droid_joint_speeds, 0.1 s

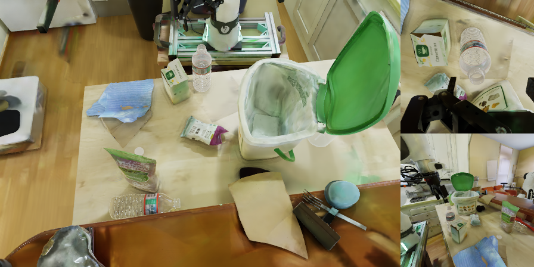R joints -3 -58 -21 -158 -9 111 -39, 290 -102 248, 21 11 -97, -43 90 2, 89. Camera 923 -102 779, -46 0 -89, 1 100 -1

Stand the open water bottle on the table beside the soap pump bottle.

[-0.04, 0.00, 0.02, -0.09, -0.01, 0.12, 0.15, 0.00]
